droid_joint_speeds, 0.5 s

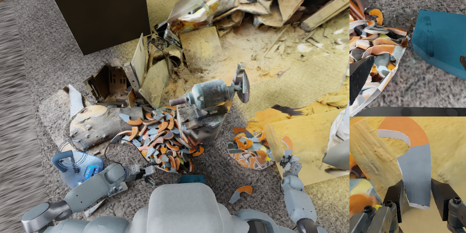R joints -80 36 22 66 70 -3 7, 402 -682 129, 67 -35 -66, -46 -89 0, 34. L joints 40 -25 35 -106 -29 9 31, 321 90 232, 13 -72 -68, -98 -18 0, 101. Camera 0 11 1560, 45 -1 -89, -5 -100 -2

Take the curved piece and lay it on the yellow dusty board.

[0.19, 0.08, -0.10, -0.28, -0.08, 0.04, -0.15, 1.00, 0.00, 0.00, 0.00, 0.00, 0.00, 0.00, 0.00, 0.00]
